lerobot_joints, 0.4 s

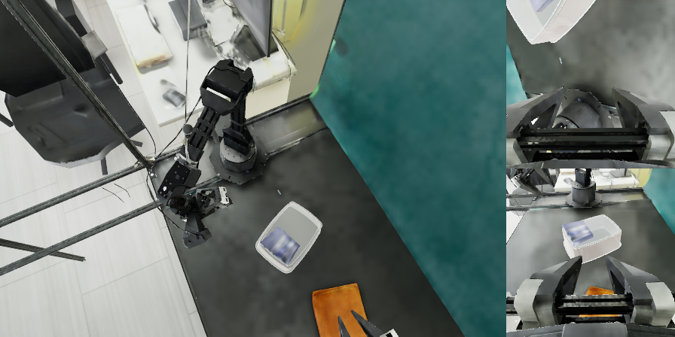R joints -13 -39 68 -42 -17 37, 33 -144 227, 2 96 -26, 100 -2 0, 28. L joints -56 -5 30 24 91 -51, -140 267 164, 53 -12 -84, -83 14 -54, 62. Camera -153 5 1042, 16 35 -92, 91 -42 0
{"right_j1.pos": -12.8, "right_j2.pos": -39.5, "right_j3.pos": 67.8, "right_j4.pos": -42.1, "right_j5.pos": -16.9, "right_j6.pos": 37.1, "right_grip.pos": 44, "left_j1.pos": -55.7, "left_j2.pos": -5.4, "left_j3.pos": 29.7, "left_j4.pos": 23.5, "left_j5.pos": 90.6, "left_j6.pos": -50.7, "left_grip.pos": 99}

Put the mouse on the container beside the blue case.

{"right_j1.pos": -12.8, "right_j2.pos": -39.5, "right_j3.pos": 67.8, "right_j4.pos": -42.1, "right_j5.pos": -16.9, "right_j6.pos": 37.1, "right_grip.pos": 45, "left_j1.pos": -77.2, "left_j2.pos": -19.9, "left_j3.pos": 41.2, "left_j4.pos": 21.2, "left_j5.pos": 86.0, "left_j6.pos": -43.0, "left_grip.pos": 100}
